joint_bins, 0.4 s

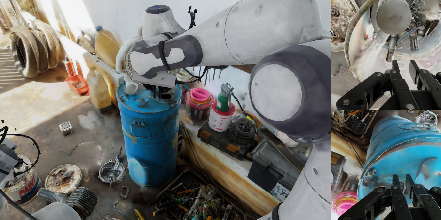R joints -8 12 34 -110 -14 127 44, 581 -2 603, 14 -1 -99, 22 98 2, 16. L joints 49 69 -11 -89 -19 175 53, 552 697 173, 36 6 -93, -18 98 0, 23. Camera -110 5 1150, 74 -4 -67, -3 -100 2

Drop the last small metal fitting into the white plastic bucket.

126 122 136 115 133 152 103 1 128 99 129 105 126 122 124 65
